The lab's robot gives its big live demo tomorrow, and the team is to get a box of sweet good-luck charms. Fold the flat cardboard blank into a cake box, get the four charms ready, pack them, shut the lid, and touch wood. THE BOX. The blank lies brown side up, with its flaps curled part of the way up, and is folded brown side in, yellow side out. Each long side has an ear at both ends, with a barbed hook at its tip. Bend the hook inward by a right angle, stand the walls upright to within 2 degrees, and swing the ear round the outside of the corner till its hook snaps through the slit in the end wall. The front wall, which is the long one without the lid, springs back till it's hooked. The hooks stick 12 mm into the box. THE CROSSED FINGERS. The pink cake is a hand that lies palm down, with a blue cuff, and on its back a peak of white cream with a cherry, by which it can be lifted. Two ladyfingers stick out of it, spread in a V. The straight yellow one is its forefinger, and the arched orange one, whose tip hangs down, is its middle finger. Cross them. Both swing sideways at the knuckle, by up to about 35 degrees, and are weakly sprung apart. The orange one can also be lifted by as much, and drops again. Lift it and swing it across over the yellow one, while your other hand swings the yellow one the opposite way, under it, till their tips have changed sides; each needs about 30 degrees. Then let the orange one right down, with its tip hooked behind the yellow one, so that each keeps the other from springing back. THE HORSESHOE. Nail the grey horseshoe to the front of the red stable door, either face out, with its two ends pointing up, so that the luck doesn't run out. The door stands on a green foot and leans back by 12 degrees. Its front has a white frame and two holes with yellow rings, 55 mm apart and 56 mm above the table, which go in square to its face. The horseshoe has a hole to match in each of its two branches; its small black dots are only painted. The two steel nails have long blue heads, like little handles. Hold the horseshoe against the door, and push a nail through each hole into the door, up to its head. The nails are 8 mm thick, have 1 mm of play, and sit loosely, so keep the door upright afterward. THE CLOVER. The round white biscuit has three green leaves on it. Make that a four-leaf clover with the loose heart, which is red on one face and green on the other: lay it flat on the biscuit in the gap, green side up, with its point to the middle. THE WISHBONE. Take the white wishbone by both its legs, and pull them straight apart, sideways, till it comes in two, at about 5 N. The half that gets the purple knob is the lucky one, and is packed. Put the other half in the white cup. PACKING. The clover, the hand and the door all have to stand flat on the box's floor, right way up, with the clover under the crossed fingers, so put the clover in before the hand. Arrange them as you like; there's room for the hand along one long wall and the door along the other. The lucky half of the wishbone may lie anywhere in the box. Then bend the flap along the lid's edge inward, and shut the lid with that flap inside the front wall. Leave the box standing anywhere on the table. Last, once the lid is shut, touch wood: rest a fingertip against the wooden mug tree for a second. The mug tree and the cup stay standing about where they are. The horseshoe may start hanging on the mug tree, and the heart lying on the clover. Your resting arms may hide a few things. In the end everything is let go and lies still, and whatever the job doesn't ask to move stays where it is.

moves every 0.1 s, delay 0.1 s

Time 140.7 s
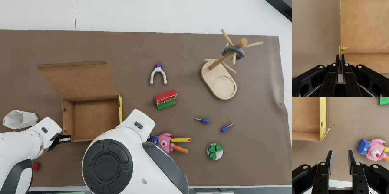C581 R491640233501600500599499517035e579559154 L416670229500600499600500505006e403556120

R545496479497496501540
R545499479497496501533
R547500479497495501520
R553501479497495501507
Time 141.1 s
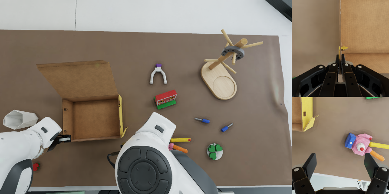C581 R503638230503600499598498521084e586556146 L416670230500600500600500505006e403556120

R544501481498496501500
R545500480498496502500
R546500479498495502500
R551501479498495502500
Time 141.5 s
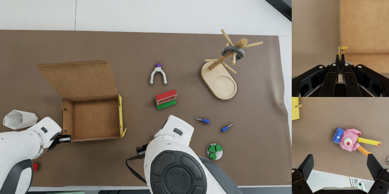C581 R515638227504600498597497526088e591554140 L416670230500600500600500505006e403556120

R541501482498496502500
R543501481498496503500
R545501480498496503500
R550502479497495503500
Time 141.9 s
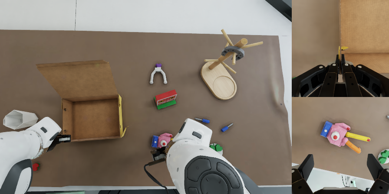C581 R526638225504600498595496530088e596553133 L415669230500600500600500505006e403556120

R540502481498497503500
R541501479498497503500
R543501478498496502500
R549501477497495502500
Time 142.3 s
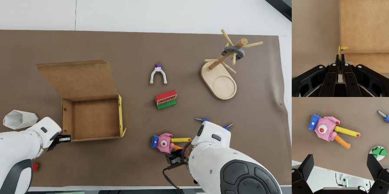C581 R538638223504600497594497533088e601553126 L416669230500600500600500505006e403556120

R541501480497496502500
R543501480498496502500
R545502479498495501500
R551503478498494501500
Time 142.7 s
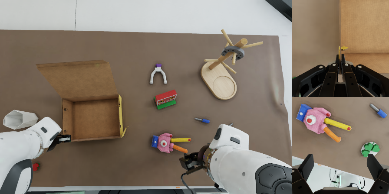C581 R548637220503600495593498537088e605554120 L416669230500600500600500505006e403556120

R542503481499496500500
R545507481499495500500
R548511481500494499500
R548513481499494499500
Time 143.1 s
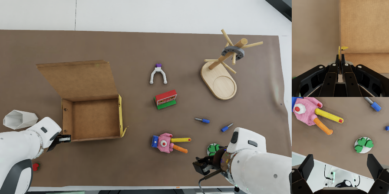C581 R559638217502600494591500540088e608555114 L416669230500600500600500505006e403556120

R548521481499494499500
R546527482500494499500
R539528484500494499500
R534535486501494499500
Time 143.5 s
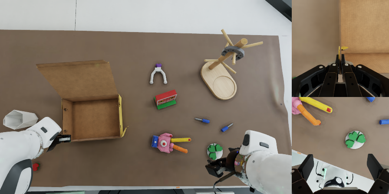C581 R570643214504600492589500545088e611557110 L416669230500600500600500505006e403556120

R530541488501493500500
R528544488501493500500
R526547488501493500500
R525548489500493500500
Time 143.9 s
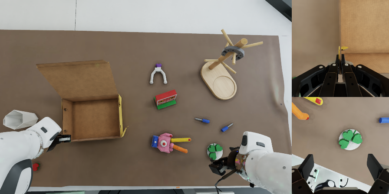C581 R577654213504600492587500549088e612557109 L416669230500600500600500505006e403556120

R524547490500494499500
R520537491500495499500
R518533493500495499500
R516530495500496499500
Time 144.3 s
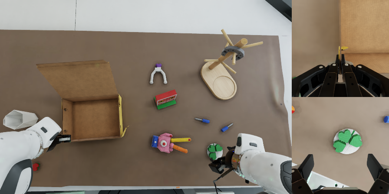C581 R581665211505600492585500553088e612557109 L416669230500600500600500505006e403556120

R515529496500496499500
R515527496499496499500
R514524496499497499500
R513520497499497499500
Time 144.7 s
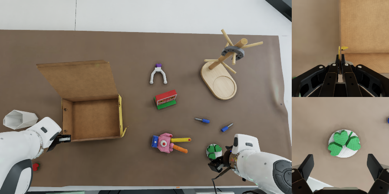C581 R583672210505600492583500555088e612557110 L416669230500600500600500505006e403556120

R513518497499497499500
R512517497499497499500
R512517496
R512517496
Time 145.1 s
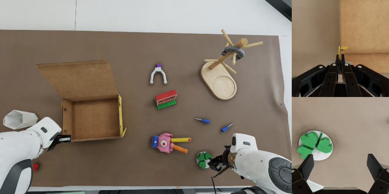C581 R584675210505600492583500556088e611556112 L416670230500600500600500505006e403556120

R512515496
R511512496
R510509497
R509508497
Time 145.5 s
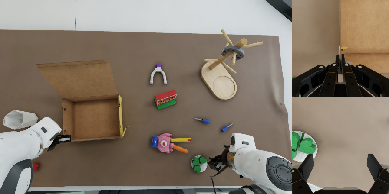C581 R585677210505599492583500556088e610556113 L416670230500600500600500505006e403556120

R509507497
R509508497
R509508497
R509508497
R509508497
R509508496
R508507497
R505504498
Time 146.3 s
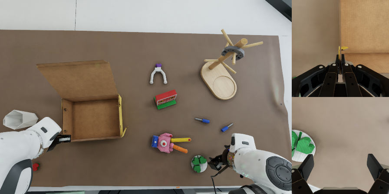C581 R586678210506599492582500557088e610556114 L416670230500600500600500505006e403556120

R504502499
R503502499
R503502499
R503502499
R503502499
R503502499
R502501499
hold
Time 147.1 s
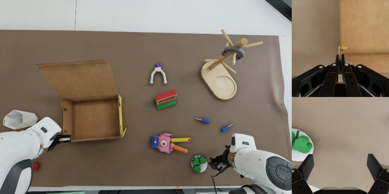C581 R587679209506599491582500558088e610556114 L416670229500600500600500505006e403556120

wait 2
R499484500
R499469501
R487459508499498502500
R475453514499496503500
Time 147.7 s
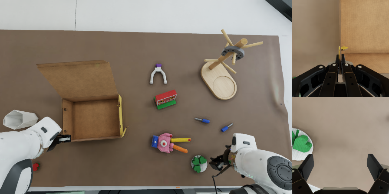C581 R587677210506599491582500558088e610556113 L416670230500600500600500505006e403556120

R462457517498495504500
R452464517496495506500
R448471518494494506500
R459482513494496505500
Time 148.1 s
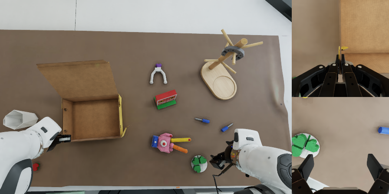C581 R581666216505600494578500562088e611556114 L416670230500600499600500505006e403556120

R458485515493496505500
R455485516493496505500
R450481519493495506500
R458483513493497505500
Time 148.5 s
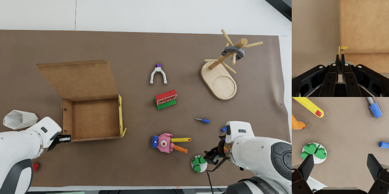C581 R572662222502600492575504566088e608554121 L416670230500600499600500505006e403556120

R456482514493496505460
R454481515493496505460
R448478517493495506460
R456482512494496505460
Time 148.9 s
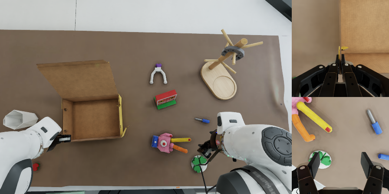C581 R563658228500599490572507569063e605553129 L416670230500600499600500505006e403556121

R454483512493496505460
R451484512493495506460
R446482513493495507465
R441484513493494507481
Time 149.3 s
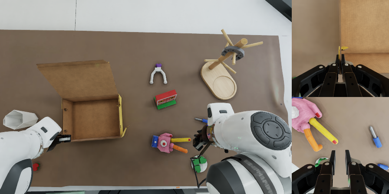C581 R554655233497599488569511572013e601553136 L416670230500600499600500505006e403556121

R437487511492494507493
R439490508492494506500
R438496504492494506500
R437499501492494507500
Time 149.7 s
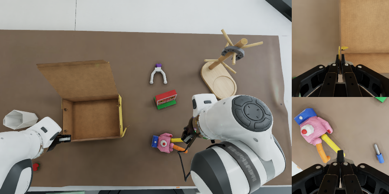C581 R542653238494599484564516575000e595554144 L416670230500600499600500505006e403556121

R437501498493494507500
R437503495493493507500
R437505493493493507500
R435506492493494507500
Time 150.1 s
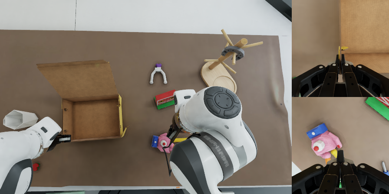C581 R528656240492598481559521578000e589556152 L416670230500600499600500505006e403556121

R448502493494496506500
R447503494495496506500
R445504493495495507500
R438505492495494508500
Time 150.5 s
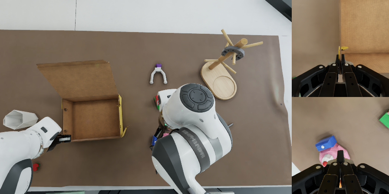C581 R517661240490597477554525580000e584559158 L416670230500600499600500505006e403556121

R448502492495496507500
R448503493495496506500
R450503494495496506500
R449502493495496507500
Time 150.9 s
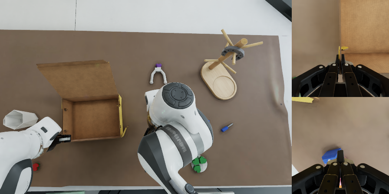C581 R507664239488596475550528582000e579562162 L416670230500600499600500505006e403556121

R451502492495497506500
R459499492496498506500
R464499493496499505500
R468498494497499505500
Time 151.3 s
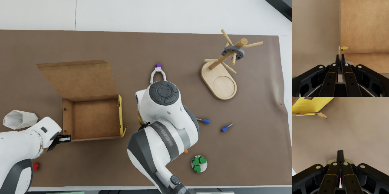C581 R500668240487595473547530583000e576565166 L416670230500600499600500505006e403556121

R470498494497499505500
R470498493497499504500
R470498492497499504500
R470498492497500504500
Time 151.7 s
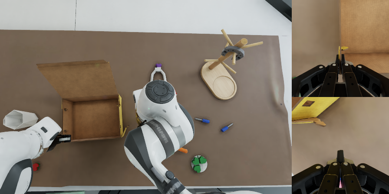C581 R498670241487595473546530583000e574566168 L416670230500600499600500505006e403556121

R471498493497500504500
R472497492497500504500
R474494492497500504500
R475492491497500504500
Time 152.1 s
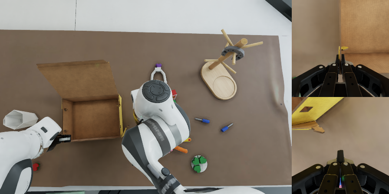C581 R496672241487595473546530584000e573568169 L416670230500600499600500505006e403556121

R476491490497500504500
R477490490497500504500
R477490490497500504500
R477490490497500504500
R477490489497500504500
R477491489496500504500
R478491489496500504500
R478491489496500504500
R478490489497500504500
R478490489497500504500
R478490489497500504500
R478490489497500504500
R478490489497500504500
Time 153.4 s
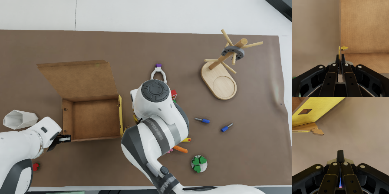C581 R495672241487595472546531583000e572568170 L416670230500600499600500505006e403556121

R481491491497500503500
R488494494497500502500
R495497496
R499499498
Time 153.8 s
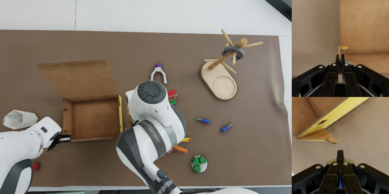C581 R490670240483594471545533583000e572568170 L416670230500600499600500505006e403556121

R500500498
R501499498
R501499498
R501498497
R501498497
R501498497
R501498497
R501498497
